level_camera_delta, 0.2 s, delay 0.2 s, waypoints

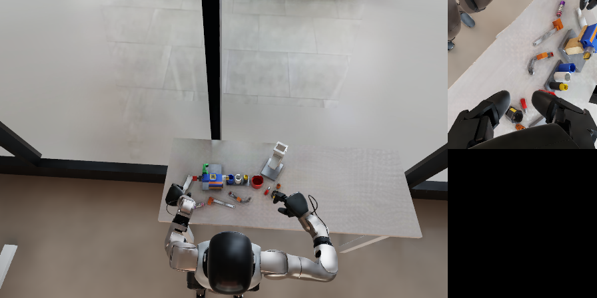R 232 1093 336, -55 81 20, -52 -52 68, 25, tips -12 66 128, -12 99 125, -47 42 59. L -176 1208 436, 34 83 43, -80 1 60, 33, tips 7 63 125, 8 103 132, 45 42 56. Camera 1254, 1 88 48, 100 -1 0

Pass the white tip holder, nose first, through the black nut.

R500500500500500500506t500501500i500499500 L497500521501481501507t500501500i500499500
